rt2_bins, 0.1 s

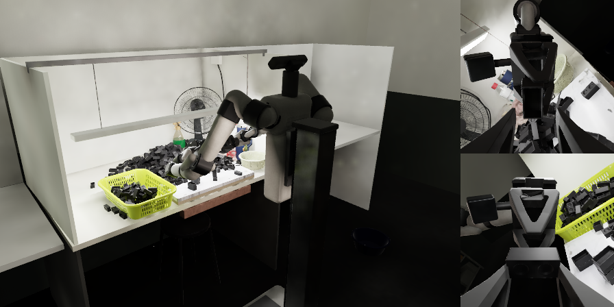R 449 -13 183, -9 99 -4, 79 5 -61, 41. L 450 29 188, 3 -100 -6, -61 3 -79, 37. Camera -848 990 753, 72 -60 -34, -64 -77 0

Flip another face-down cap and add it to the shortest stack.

0 128 128 128 128 128 128 153 128 127 128 128 128 128 148
